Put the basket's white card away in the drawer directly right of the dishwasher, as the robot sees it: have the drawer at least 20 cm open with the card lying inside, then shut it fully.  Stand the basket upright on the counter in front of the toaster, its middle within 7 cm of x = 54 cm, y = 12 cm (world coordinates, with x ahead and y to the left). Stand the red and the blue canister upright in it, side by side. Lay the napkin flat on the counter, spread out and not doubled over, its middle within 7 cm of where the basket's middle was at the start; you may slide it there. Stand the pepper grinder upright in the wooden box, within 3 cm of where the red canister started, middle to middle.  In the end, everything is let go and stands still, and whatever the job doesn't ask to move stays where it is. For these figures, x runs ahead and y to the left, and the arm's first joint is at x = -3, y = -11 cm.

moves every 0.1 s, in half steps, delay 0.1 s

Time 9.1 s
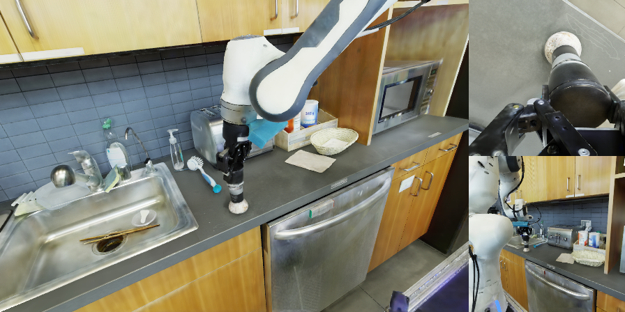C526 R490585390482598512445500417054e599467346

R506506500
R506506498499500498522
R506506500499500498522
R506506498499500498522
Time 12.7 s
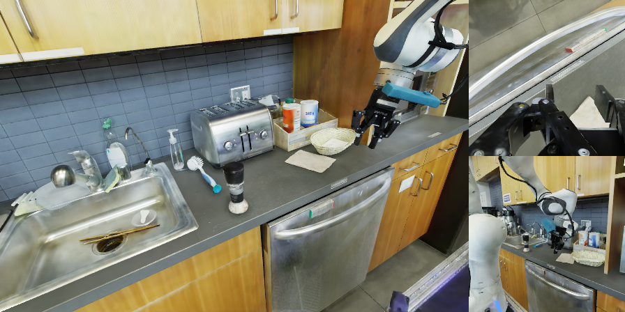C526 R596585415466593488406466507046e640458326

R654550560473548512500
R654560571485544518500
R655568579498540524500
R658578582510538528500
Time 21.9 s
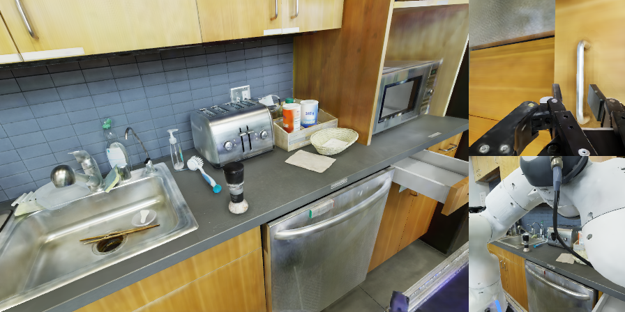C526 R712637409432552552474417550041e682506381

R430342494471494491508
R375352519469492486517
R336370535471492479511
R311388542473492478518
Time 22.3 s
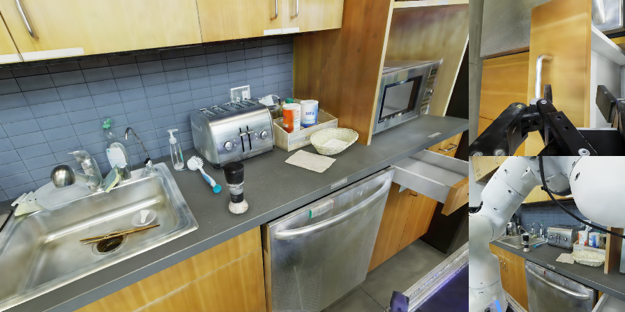C526 R707620410433561542467425557055e672490377

R299396540475492479510
R301404539480494480518
R308408541482496479509
R313416548484496480517
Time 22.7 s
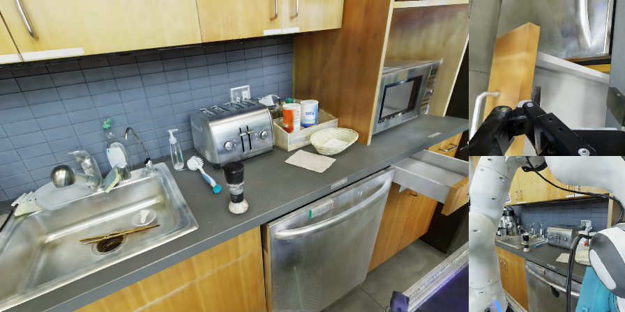C526 R679606421441576526452441565079e649469363

R318422555485496482509
R323434568485502476508
R330448576482508468500
R336460582482512464500
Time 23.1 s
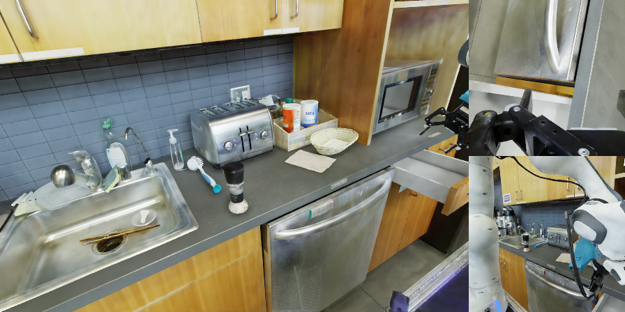C526 R656597432449584519446451568087e642461348

R340470587482514462500
R349480592482514462500
R358486601482514462500
R367494613482516462500
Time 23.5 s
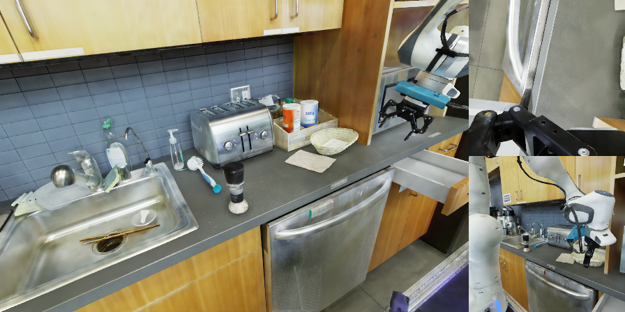C526 R631591446466593513441469575087e636460345

R373504624482516462500
R374512628481514460500
R374516628479514461500
R392516610480512465500
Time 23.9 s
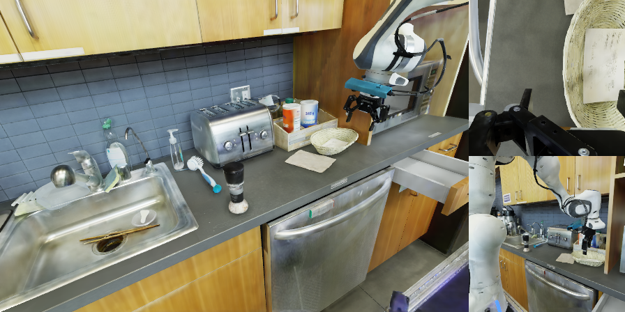C526 R607588465486599507442486580087e624464357

R412514597482510468500
R452514565485508478500
R482510539490506485500
R504506518492504490500
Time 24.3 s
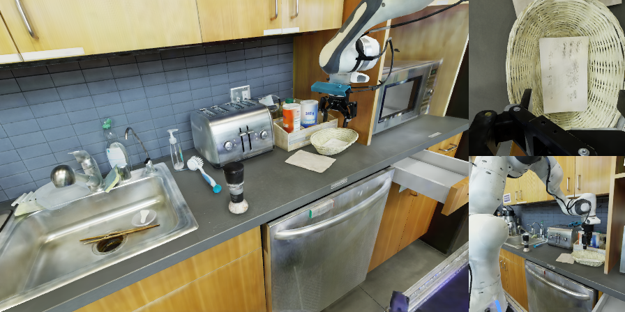C526 R595589476496600503444496583087e615471367

R511502502493504494500
R512498498493502494500
R511498496494502496500
R508500497496502495500
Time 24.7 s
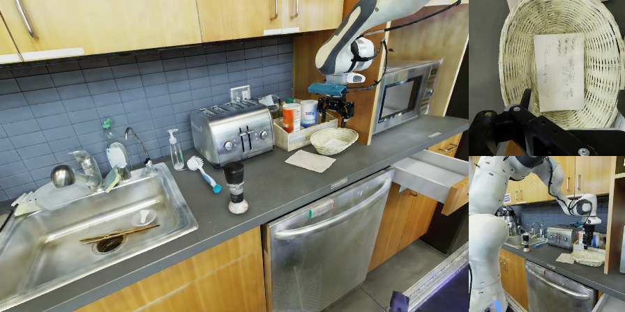C526 R595589477499600501445498583087e613473369

R506502498
R501504497
hold
hold
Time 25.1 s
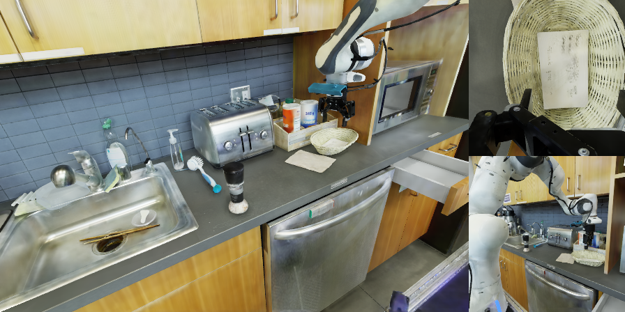C526 R596589477500600500445500584087e613473370

hold
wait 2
R500530500500496500500
R503560501500490500500
R506590504501486502495
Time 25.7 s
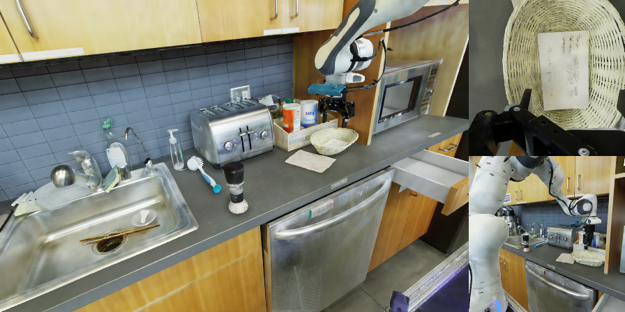C526 R596592477501600499445502583087e612474371

R505612509503484503495
R501600508504486505500
R498582507503490508500
R496560508503494509500
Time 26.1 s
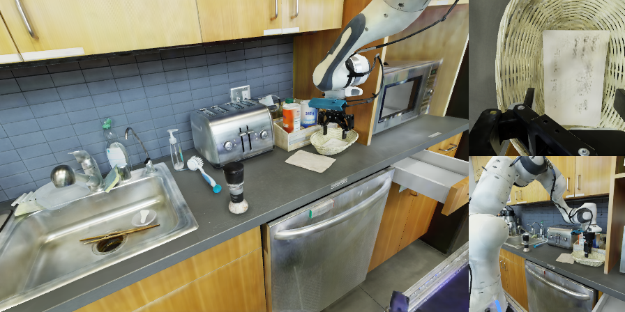C526 R597606476504600498440504580082e609479376

R493546509505496509500
R493540509505498509500
R491540510505498509500
R490530508505498509500
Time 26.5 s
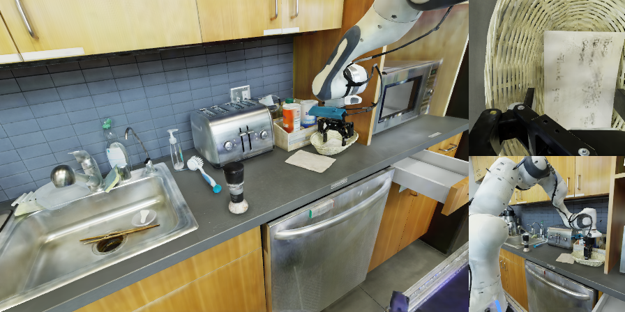C526 R598611477504600498439505579082e608482378

R493520509505498509500
R494520507503498509460
R494520507503498509460
R494520507503498509460
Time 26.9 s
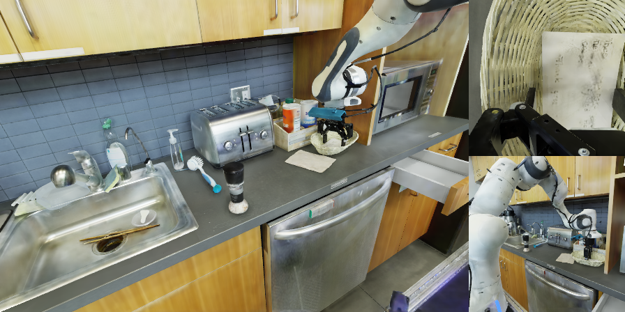C526 R597613477503600498439504579069e608482379

R496514506505498507460
R498512501502500506460
R497510499501500504460
R497510499501500504460
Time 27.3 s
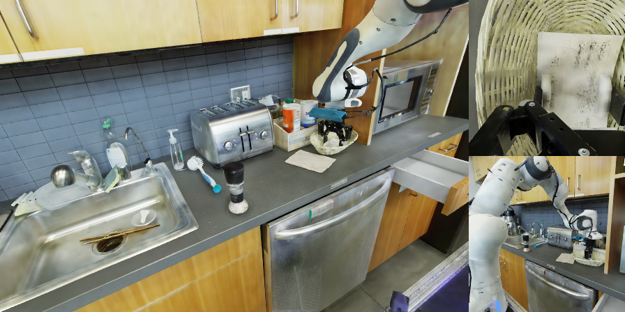C526 R597613478501600499439501579067e608483380

R497510499
R497510499
R497510499
R497510499
R497510499
R497510499
R497510499
R497510497
R497510497
R497510499
R497510497
R497510497
R497480497
R497448497
R505408490
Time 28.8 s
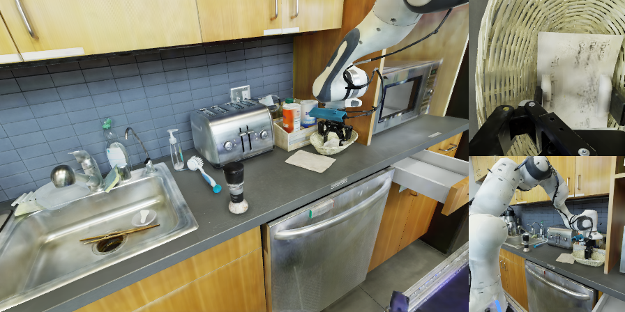C526 R597613478501600499439501579067e609482379

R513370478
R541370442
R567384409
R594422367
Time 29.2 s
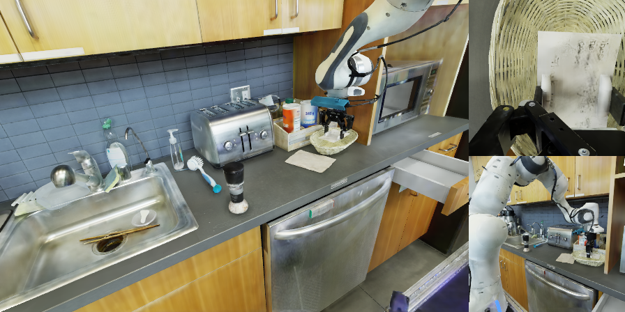C526 R599600479499600501439498579067e612477374

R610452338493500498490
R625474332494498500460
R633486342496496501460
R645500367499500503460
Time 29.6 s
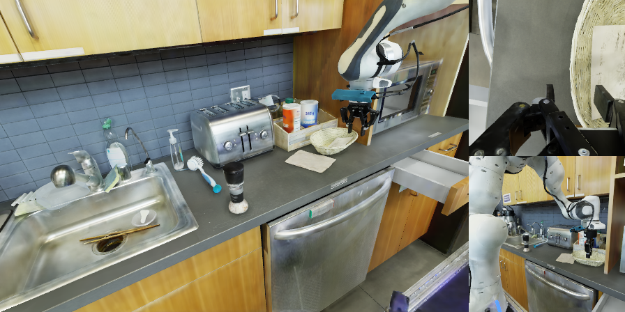C526 R616595462501600498440502580043e621467363

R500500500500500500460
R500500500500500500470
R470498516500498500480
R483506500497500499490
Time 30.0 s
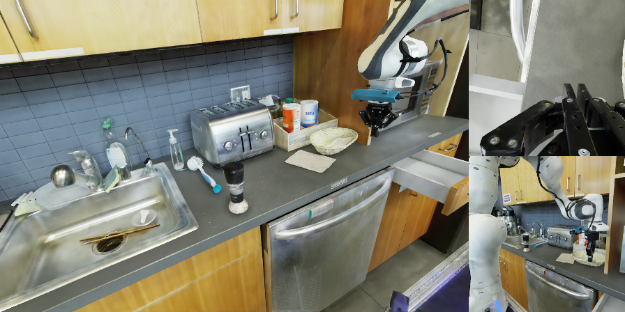C526 R626595456501600498440502580005e626464357

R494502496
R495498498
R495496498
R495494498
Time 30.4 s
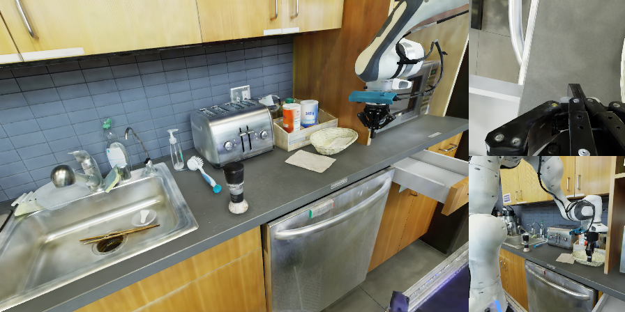C526 R625596456501600497439503579000e625464359

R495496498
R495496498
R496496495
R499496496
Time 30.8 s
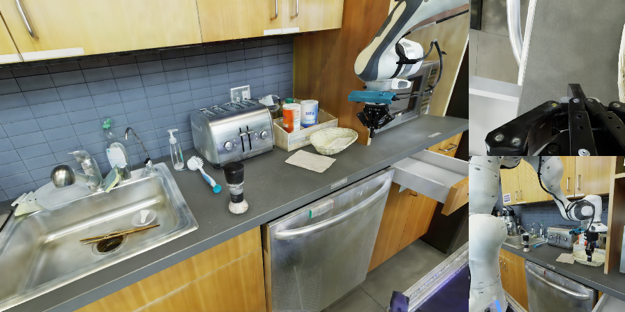C526 R624596456501600497440503580000e625464358

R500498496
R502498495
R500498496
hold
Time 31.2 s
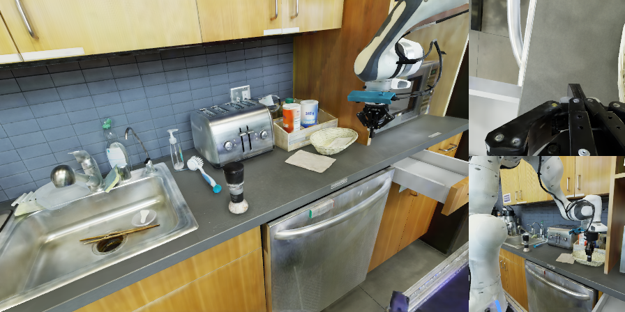C526 R624596456501600497440503580000e625464358

hold
hold
hold
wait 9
R470496516500498500538
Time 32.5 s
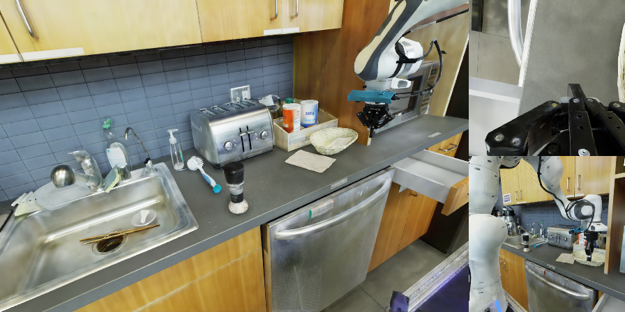C526 R624595456501600497440503580000e625464358

R437490532499496498538
R393484567499494498540
R364482599499494498540
R379494622502494499540
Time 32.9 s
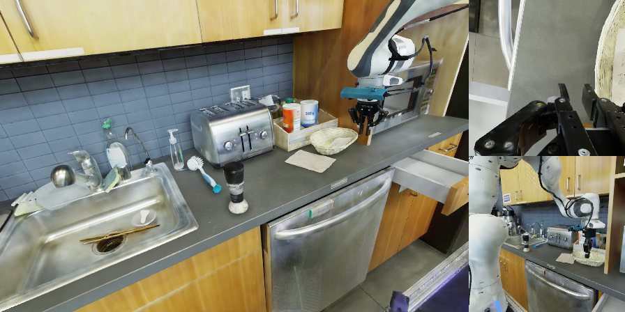C526 R615591459500600497438502578026e623465359

R406508631504496499540
R451522599501498497540
R482526566500500496537
R497526537499500496528
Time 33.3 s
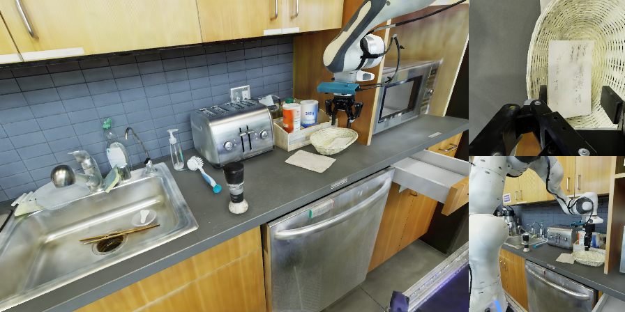C526 R600589473499600499436500577064e616470366

R502520523499500498518
R504514516498502501509
R503512514
R502512512
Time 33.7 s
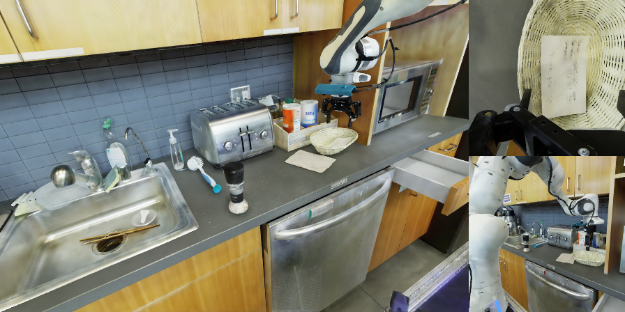C526 R600590475500600499436501577087e614472369

R502512510
R500508504
R499504503
hold
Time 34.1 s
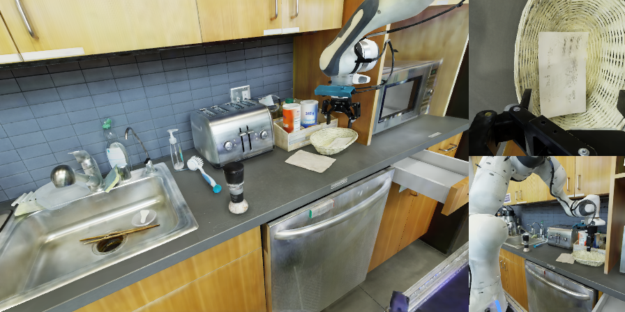C526 R601592477500600499437501577087e614473371

R499496498
R499496498
R501498497
R500498496
R500498496
R500498496
R500498496
R500498496
R500498496
R500498496
R500498496
R500498496
R500498496
R501498497
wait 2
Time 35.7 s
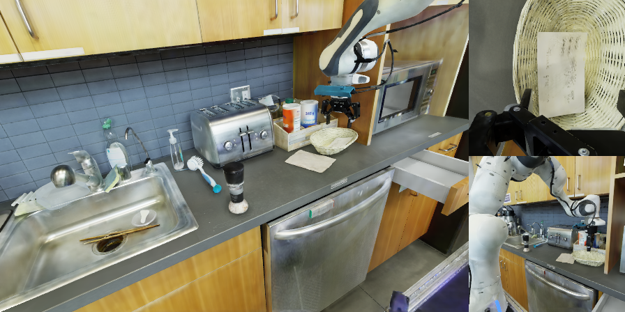C526 R600592477500600499436501577087e614473371

hold
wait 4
R503524501
R505548502
R507570506
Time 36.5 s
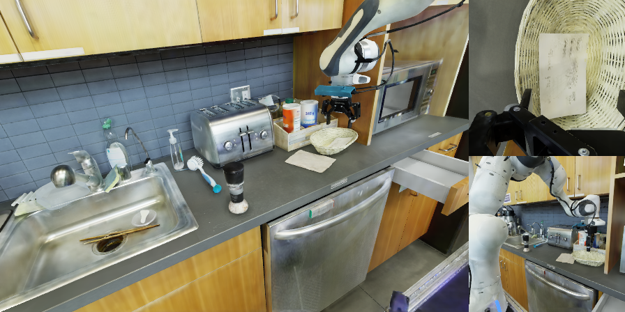C526 R600592476500600498436501577087e614473371

R507586514
R505582519
R502570523506498498500
R500556523506498498500
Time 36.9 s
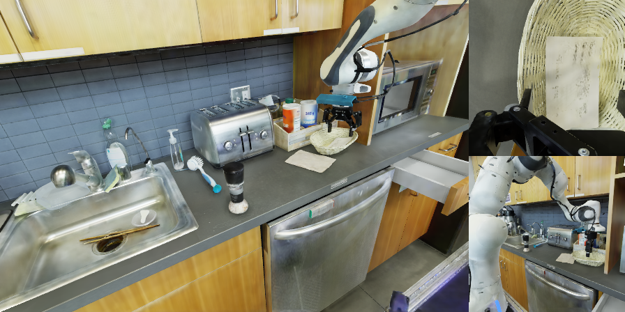C526 R602601475499600496436503577087e613476374

R498546522506500498500
R498542522
R498542522
R497534520
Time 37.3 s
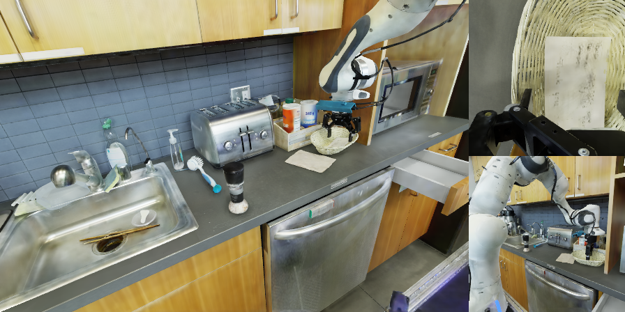C526 R602606475500600496436503577087e612478376

R499528520
R499522520
R499518522
R499518520
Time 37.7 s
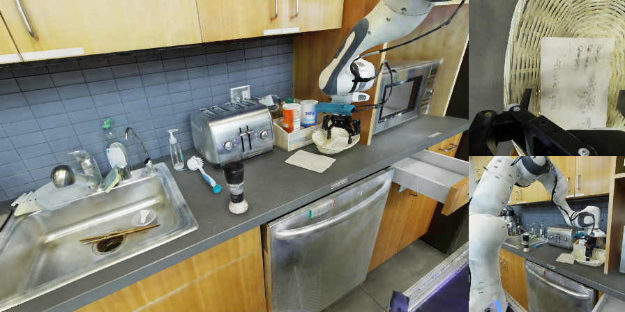C526 R602608475500600497436503577087e611479377

R498516518
R499512513
R498506511
R498502507
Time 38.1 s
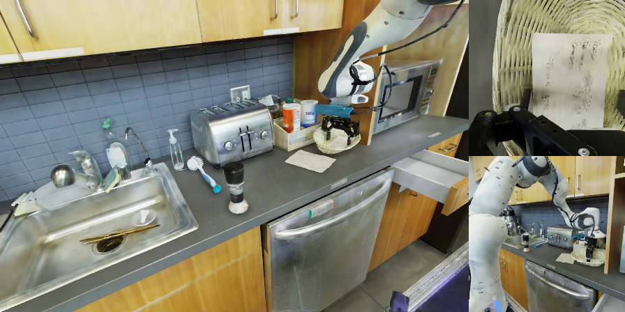C526 R602610477500600499436501577087e611480378

hold
hold
hold
hold
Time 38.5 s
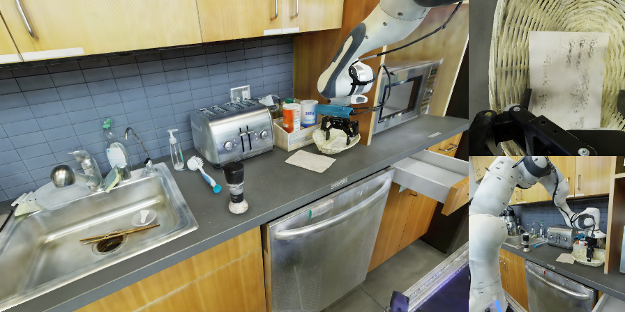C526 R601610477500600499436501577087e611480379

hold
R497506503
R494514507
R491522510500502500493
R489528510500504500493
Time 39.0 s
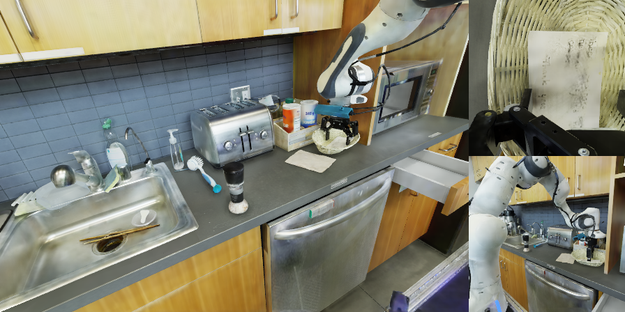C526 R601611478500600499436501577086e610481379

R492528507500504500494
R497522503
R502516499
R501516497
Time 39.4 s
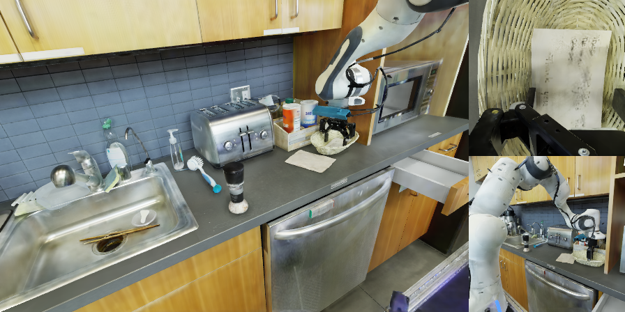C526 R600612479500600499437500577080e610482380

R501516497
R501516497
R501516497
R501516497
R501516497499502498486
R501516497499502498486
R501516497499502498488
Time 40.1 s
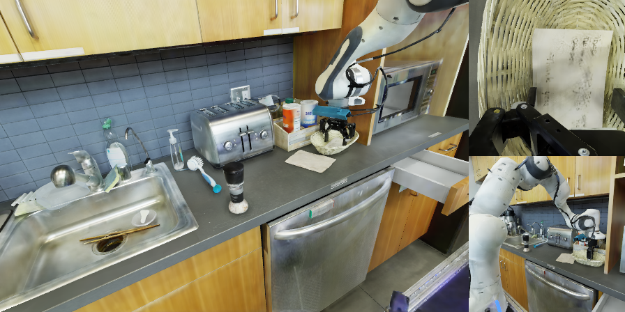C526 R600613479500600499437500577073e610482380

R500508500
R499508498
R499508498
R499508498
R499508498
R499508498
R499508498
R499498498
R499488498
R499484498499502498517
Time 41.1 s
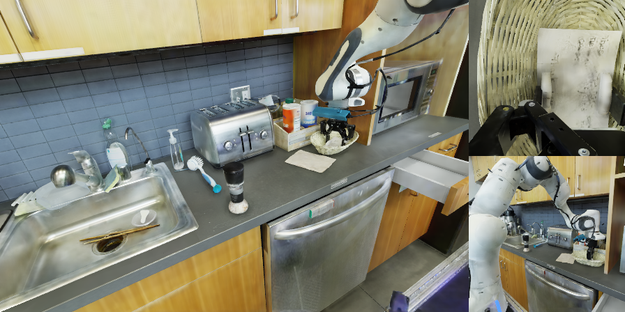C526 R600613479500600499437501577067e610483381

R499480496499502498517
R499480496499502498516
R501484491497502499507
R502490489
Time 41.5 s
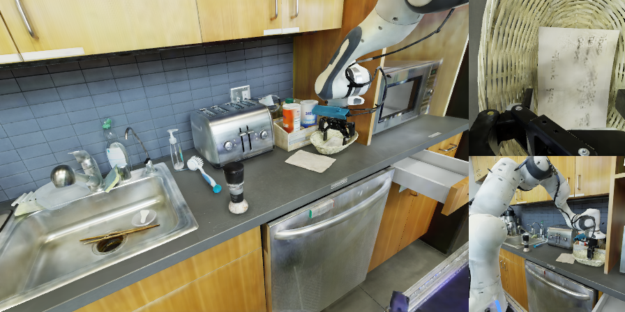C526 R599612481500600500437500577084e610483380

R502490489
R502490489
R502490489
R502490489
R502490489
R502490489
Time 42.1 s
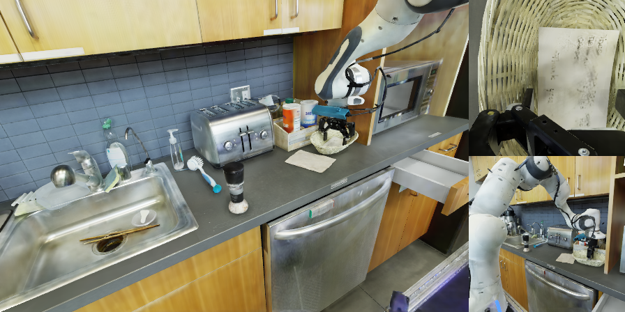C526 R599612480500600499437500578084e610483380

R504490492
R503490497
R503492497
R502494499
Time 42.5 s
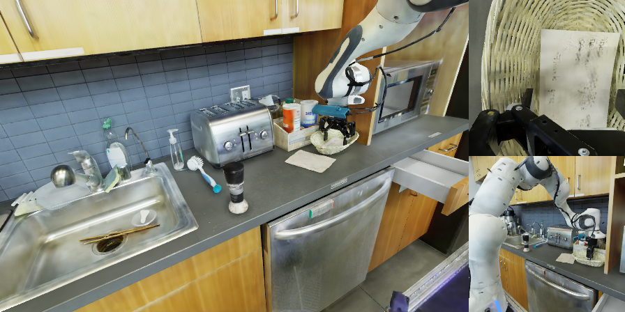C526 R599611479500600498438501578084e610482380

hold
hold
R500502496
R499502496
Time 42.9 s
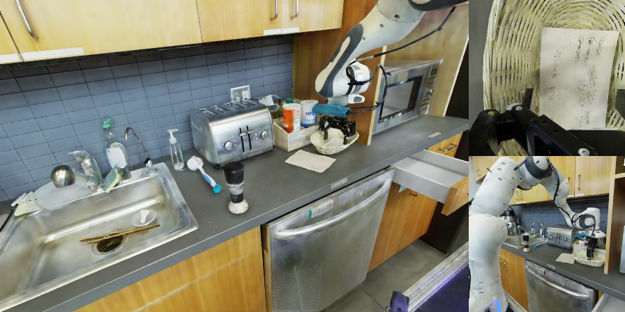C526 R600610479500600499437501578084e610482380

hold
hold
hold
hold
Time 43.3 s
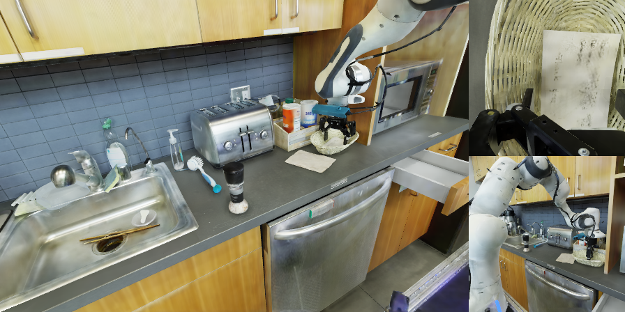C526 R600610479500600498437502578084e610482379

hold
R502506506502504499500
R501512508502506499500
R501520508
R499526509
R500530511502502499494
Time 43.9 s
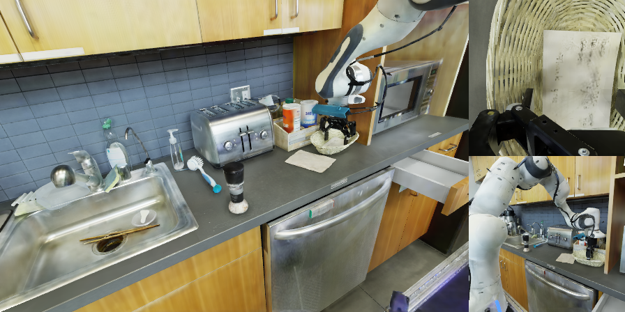C526 R600611478500600498439502579084e610482380

R498532511503500501494
R497530514503500501494
R497526514
R495522515
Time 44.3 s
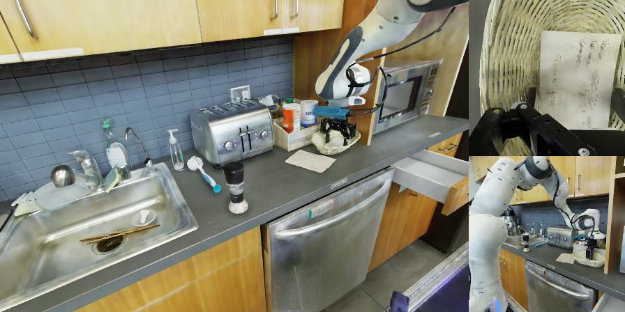C526 R600612478501600498439503579078e610482380

R495520517
R495520515
R495520515
R495520515
R494520513
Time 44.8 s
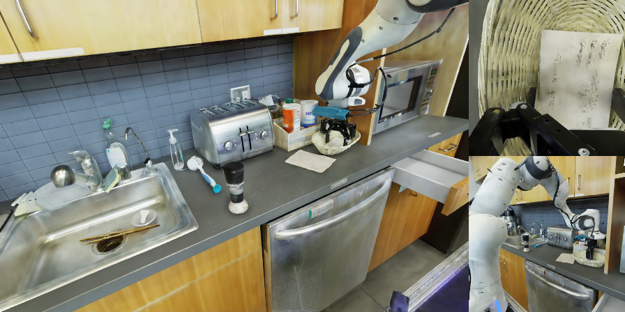C526 R600612478501600498439502579078e609482380

R494520513
R494520513
R496524512
R497528510
R497528510
R497526510
R499526509
R499526509
R499526509503500501460
R499526509503500501460
R498526507501500502460
